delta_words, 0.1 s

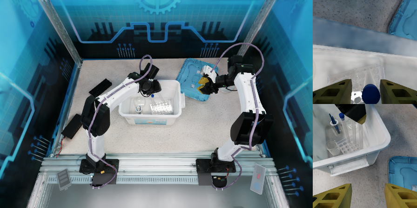R 217 707 510, -75 62 24, 31 1 95, 33. L -10 813 559, 31 87 39, 92 -38 12, 28. Camera 959, 0 87 50, 100 0 0

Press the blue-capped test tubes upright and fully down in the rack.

R tipaway 0 open 1 L right 4 up 5 near 1 cw 2 close 10
